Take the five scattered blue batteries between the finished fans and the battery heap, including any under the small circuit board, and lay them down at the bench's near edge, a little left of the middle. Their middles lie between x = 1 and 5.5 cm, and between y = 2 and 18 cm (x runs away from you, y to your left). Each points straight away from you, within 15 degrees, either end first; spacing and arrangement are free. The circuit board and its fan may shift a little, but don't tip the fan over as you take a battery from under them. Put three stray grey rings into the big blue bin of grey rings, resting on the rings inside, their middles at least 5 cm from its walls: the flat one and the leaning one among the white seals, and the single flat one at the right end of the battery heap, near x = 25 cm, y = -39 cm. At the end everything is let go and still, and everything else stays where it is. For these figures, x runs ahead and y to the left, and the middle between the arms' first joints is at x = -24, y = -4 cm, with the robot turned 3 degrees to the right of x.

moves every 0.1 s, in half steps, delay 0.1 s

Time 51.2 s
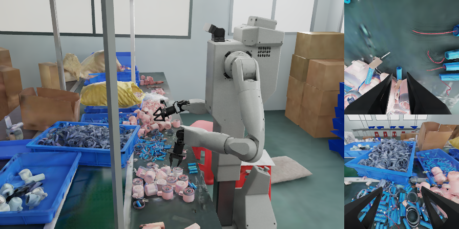C520 R467687748407536490489500599089e625677758 L502731648478597487597520485033e597670587

L494518499e512512521
L500520500
L500518500
L496516498
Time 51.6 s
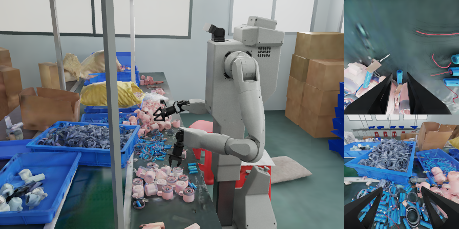C520 R467687748407536490489500599089e625677758 L501734648478597487597520486033e598671589

L498512498
L498508500500500500483
L498508500500500500483e509508513
L498506500500500500481e509508513
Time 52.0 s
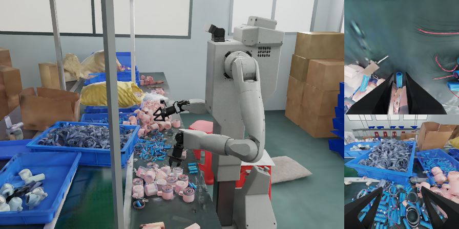C520 R467687748407536490489500599089e625677758 L500736648478597487597520485014e598672590

L502504502502500500493
L502502500500500498494
L502504500500500498495
L500502498500500500495
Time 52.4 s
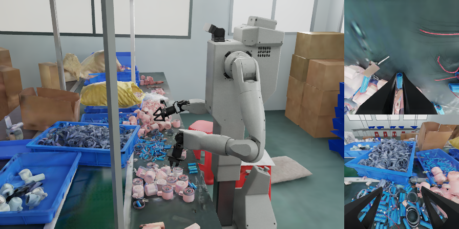C520 R467687748407536490489500599089e625677758 L500736648478597488597520485013e599673592

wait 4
L502500514
L505498529
L507498547
L510496559
L507482549
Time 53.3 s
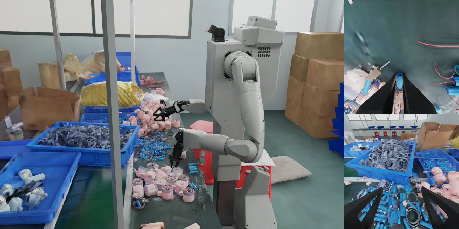C520 R467687748407536490489500599089e625677758 L501736654478597487597520485013e598674594

L504468535e500512522
L498440520e497506512
L492416515
L493440513
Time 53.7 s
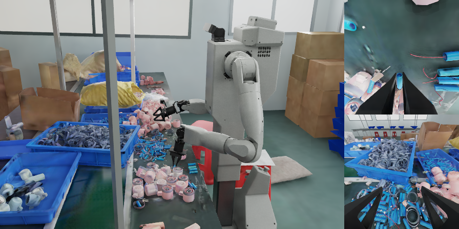C520 R467687748407536490489500599089e625677758 L504729659481597487597517485013e598676597

L488470503
L490492497
L496496498
L496496498
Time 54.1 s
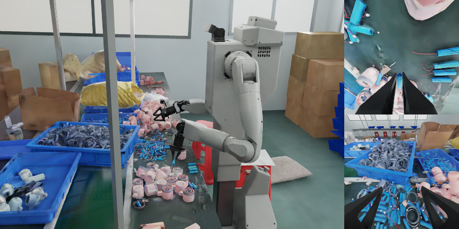C520 R467687748407536490489500599089e625677758 L503724660479597488597519485013e597675597

L496496500
L498498498
L498498500
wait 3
L509500495498516498490
L519500488496532496490
L537500476495542493490
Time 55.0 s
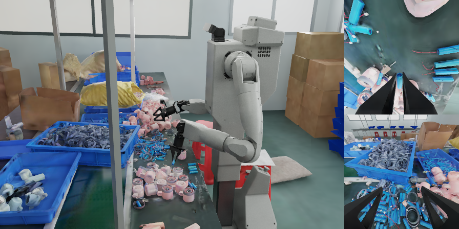C520 R467687748407536490489500599089e625677758 L504725660479597489595518475013e597674593

L542498466494542495490
L546500463494542495490
L552502463493542493490
L556504466493542493490e512444429
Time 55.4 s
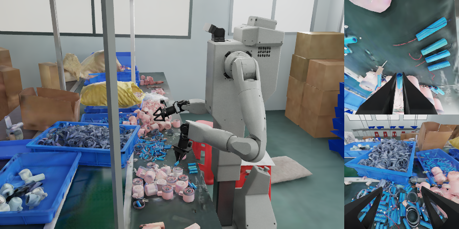C520 R467687748407536490489500599089e625677758 L512724654479597492584514448013e600666582

L552502467494542495490e509442431
L550500463494542495490
L544496461494540495490
L548498463494542495490
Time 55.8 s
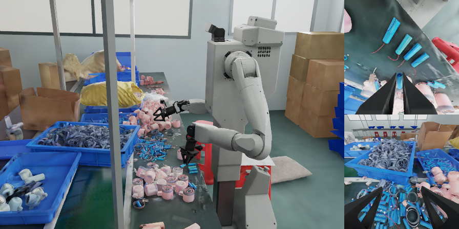C520 R467687748407536490489500599089e625677758 L521724648479598495566510426013e602656569

L554502466495542493490
L554504464493542493490
L550502463492542495490
L546510467494542495490
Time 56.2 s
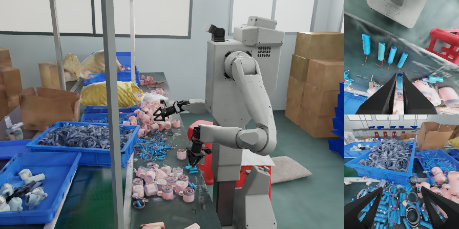C520 R467687748407536490489500599089e625677758 L531725642482598497542505409013e604645560

L546520469495540493490
L535538476495532493490
L524548484494526495490
L509544491496514498490
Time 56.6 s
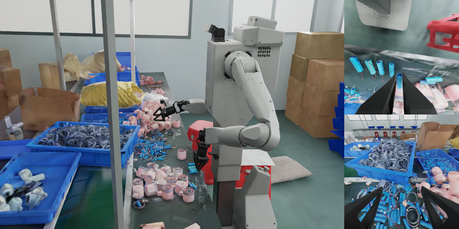C520 R467687748407536490489500599089e625677758 L538731638484599498519501402013e605639556

L504534502
L497522506
L498516504
L500508504502500500514
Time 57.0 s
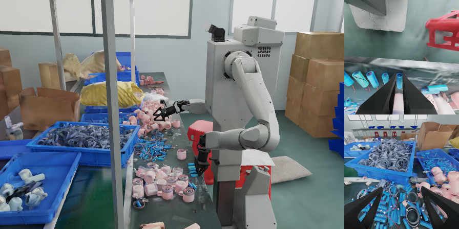C520 R467687748407536490489500599089e625677758 L538736638485599498517501401013e605640557

L502504504500500500510
L502504502500500500508
hold
hold
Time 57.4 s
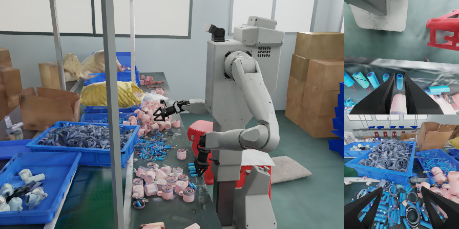C520 R467687748407536490489500599089e625677758 L538736638484599498517501401022e605640557

hold
L500484502
L500466502
L500430500500500500538
L496400498500500500538
L495390493500500502526
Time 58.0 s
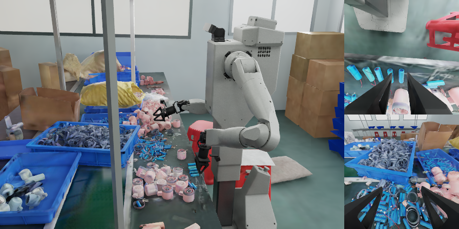C520 R467687748407536490489500599089e625677758 L539726639486599498517501402053e605637555

L495392493500502502507
L498436496
L498476496e504492496
L498500496e508504503
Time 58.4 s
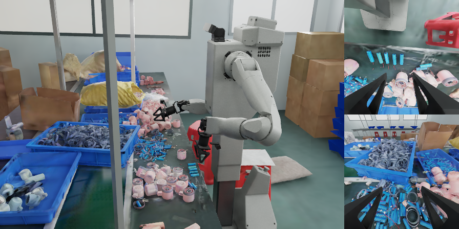C520 R467687748407536490489500599089e625677758 L538711638484599499517501401059e604630550

L506504501
L508502503
L502500500
hold
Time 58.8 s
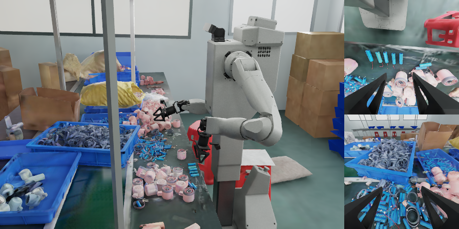C520 R467687748407536490489500599089e625677758 L538711638484599499517501401059e604631551

hold
hold
R498502504510488499460
R495504506520474498460
R493508513528468499460
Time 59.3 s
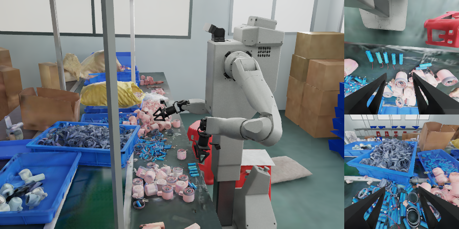C520 R467687746409537483480496598055e624677765 L538711638484599499516501401059e604631551

R491512523530468499472
R490512521528468499487
R490510519528468499500
R488508521528468499500
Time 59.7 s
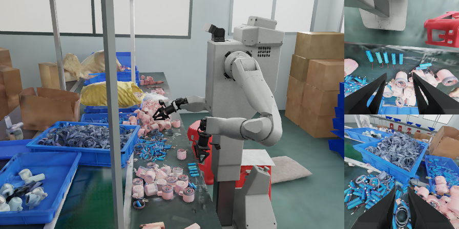C520 R466690749414543471460479589027e619674786 L538711638484599499516501401059e604631551

R488508521528468499500
R488508521528468499500
R490508521528468499500
R490508519528468499500
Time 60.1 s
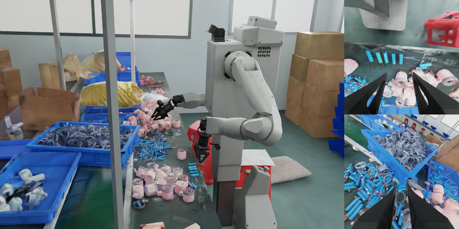C520 R464691753422550462441465573027e611668804 L538711638484599499516501401059e604631551

R490510517528468499500
R490510517528466499500
R488508519528466501500
R488508521528468501500
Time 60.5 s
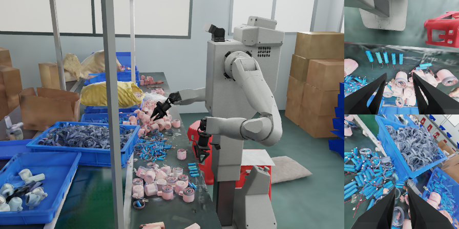C520 R463693756433558454427454550027e601660819 L538711638484599499516501401059e604631551

R488510521528470499500
R490510517528468499500
R488510519526468499500
R486508521526468499500
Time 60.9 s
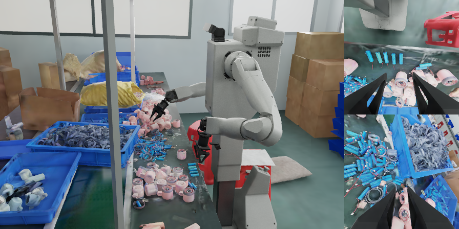C520 R462696758444567452418449524027e591651830 L538711638484599499516501401059e604631551

R486510521528468501500
R488508519528468501500
R488508517526468501500
R486508517526470499500
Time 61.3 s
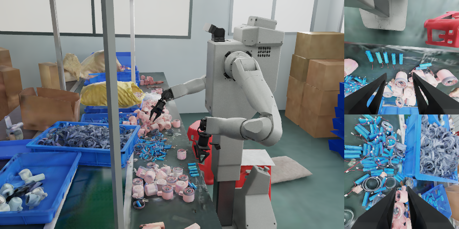C520 R461699760456576453415448495027e580644837 L538711638484599499516501401059e604631551

R486508517526470501500
R484506516526468501500
R486508517526468501500
R484510514526470501500
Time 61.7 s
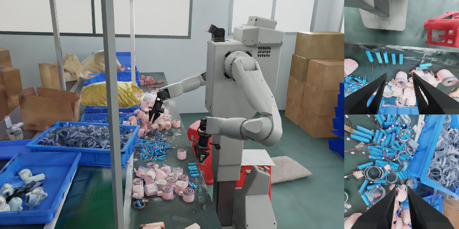C520 R461703763467585459419452467027e572640839 L538711638484599499516501401059e604631551

R485508512526470501500
R487510511526470501500
R487508511524470501500
R487510511524468501500
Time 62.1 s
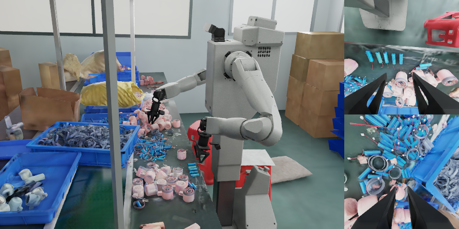C520 R460706765475592468428461442027e565639838 L538711638484599499516501401059e604631551

R487512509524468501500
R487512507526470501500
R490512501524470499500
R492514497524470499500
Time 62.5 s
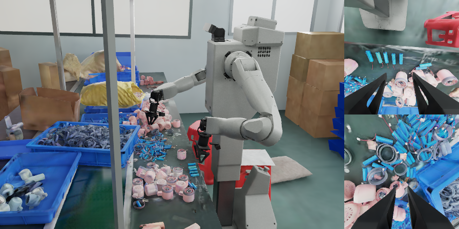C520 R459709767482597481444475421027e559640836 L538711638484599499516501401059e604631551

R490514501524470501500
R492514501524468501500
R494516499524468499500
R494516499522470498500
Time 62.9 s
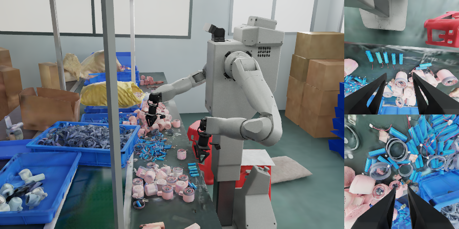C520 R459713768486599496463491408027e554642833 L538711638484599499516501401059e604631551

R492514497520472498500
R494514499512484499500
R494512497504496500500
R498512498
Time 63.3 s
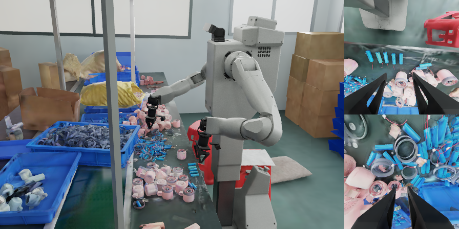C520 R458716768487599503475500403027e551644830 L538711638484599499516501401059e604631551

R498514500
R498516500
R500514498
R502510498
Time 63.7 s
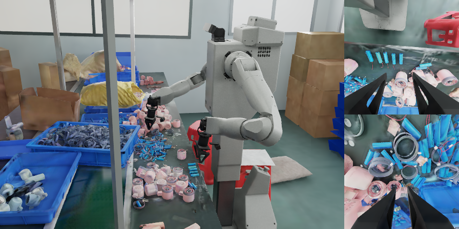C520 R457718768487599503474500403027e551645830 L538711638484599499516501401059e604631551

R502504498
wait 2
R502528498
R507554495500504500500
R511572493
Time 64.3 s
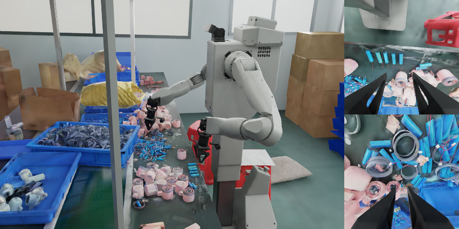C520 R456722768485599504474500404027e551646828 L538711638484599499516501401059e604631551

R513574489500504498500
R505558494
R498546498
R496532500
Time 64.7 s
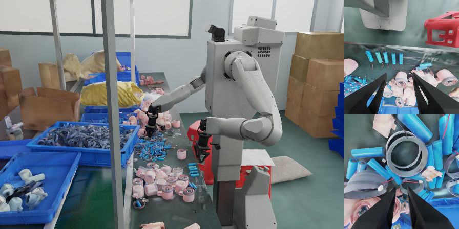C520 R458734767487599504472500404027e552651824 L538711638484599499516501401059e604631551

R496522502
R498508504498502500486
R501504506500502500486
R501500506500500500479
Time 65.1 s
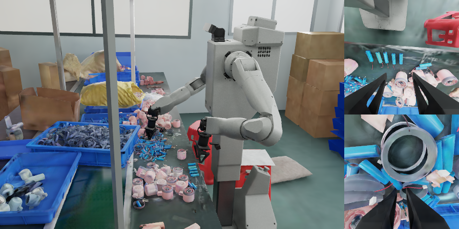C520 R458737768486599505472501404012e552652823 L538711638484599499516501401059e604631551

R502502500498500500488
R504502502
R506504501
R506502501
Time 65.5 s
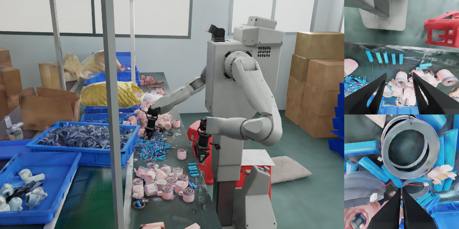C520 R457736768485599504471499404004e552652823 L538711638484599499516501401059e604631551

R506502501
R498500502
R490496503
R492480503
R492462503
R510428501
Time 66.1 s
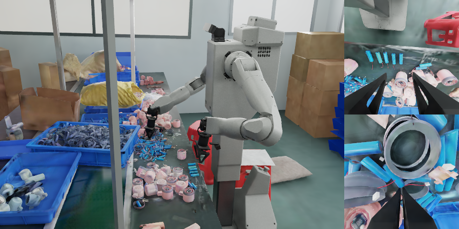C520 R457735768487599504471500404004e552650825 L538711638484599499516501401059e604631551

R523398496
R515424496
R504472504
R497500510
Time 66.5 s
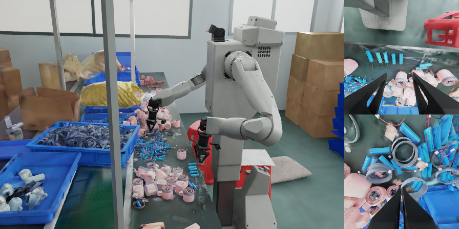C520 R459721768487599503472499404004e553646829 L538711638484599499516501401059e604631551

hold
R496500500
R494498501
R496498500
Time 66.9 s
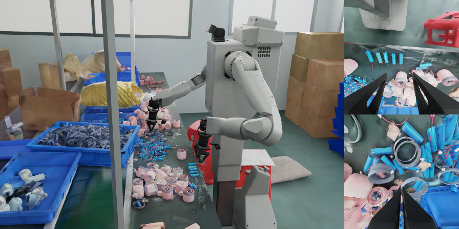C520 R460721768487599504472500404004e553646830 L538711638484599499516501401059e604631551

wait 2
R494456497
R489412493
R482388484498500502497
R465376490497504506497
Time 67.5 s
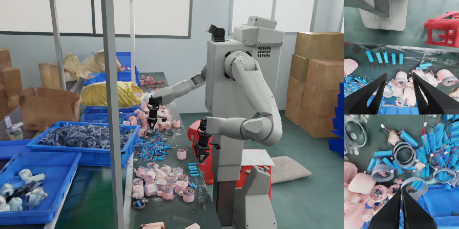C520 R460711766489599503471500404004e550645830 L538711638484599499516501401059e604631551

R448400476498506504497
R434426457496506502497
R426460444494508503497
R430484440492508503497e435516449
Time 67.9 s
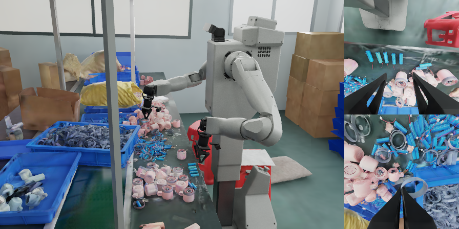C520 R447694761486599502466497406004e542644826 L538711638484599499516501401059e604631551

R435498449494508501497e439508453
R434500455496508500497
R428490458496510502497
R431492450496508502497
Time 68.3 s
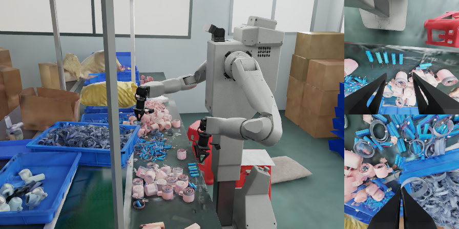C520 R436696753487599501460495409003e531646816 L538711638484599499516501401059e604631551

R433494449494506501497e441498449
R435500451494508501497e443492452
R430498456496508502497
R428494460496510502497
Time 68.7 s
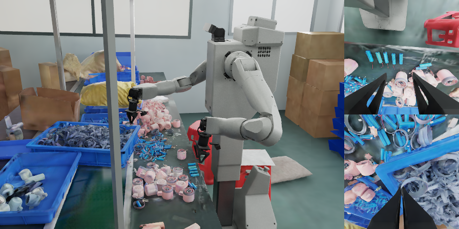C520 R424697744487599499455493411003e521648806 L538711638484599499516501401059e604631551

R440516459496508502497
R452538459494508501497
R475546475
R493548489e496504485
